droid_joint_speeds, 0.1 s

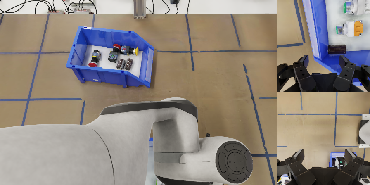R joints 0 -42 -1 -147 -1 103 45, 325 -375 385, -3 0 -100, -100 0 3, 85. L joints -52 24 -16 -122 27 148 53, 236 -178 115, 16 -4 -99, 13 99 -2, 66. Camera 155 -1 794, 40 0 -92, -1 -100 0

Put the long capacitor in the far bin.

[0.00, 0.00, 0.00, 0.00, 0.00, 0.00, 0.00, 0.00, 0.02, 0.03, 0.00, 0.01, -0.02, 0.00, -0.01, 0.22]
